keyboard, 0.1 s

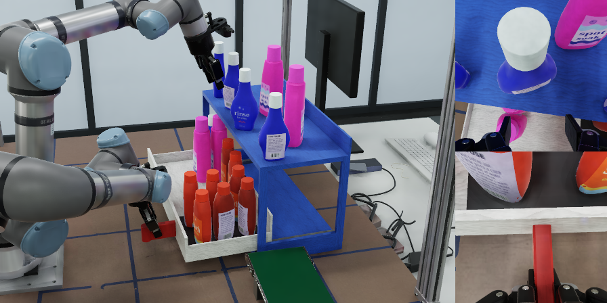R -196 939 1451, 30 95 8, 27 0 -96, 18. L -35 614 1753, 31 94 15, 43 0 -90, 60. Camera 1005, 0 43 90, 100 0 0

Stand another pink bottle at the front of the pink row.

R> x17 L> d19 r19 s5 i1 q1 l1 x1
